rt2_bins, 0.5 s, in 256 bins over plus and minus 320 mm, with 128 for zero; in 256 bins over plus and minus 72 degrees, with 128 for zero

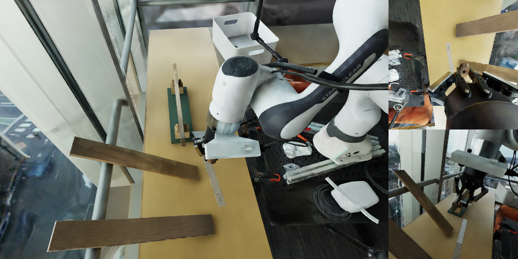R 523 162 229, 11 5 -99, 98 15 11, 31. Camera 569 499 827, 2 -60 -80, -100 -3 0

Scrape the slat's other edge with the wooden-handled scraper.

0 148 120 125 131 128 129 255
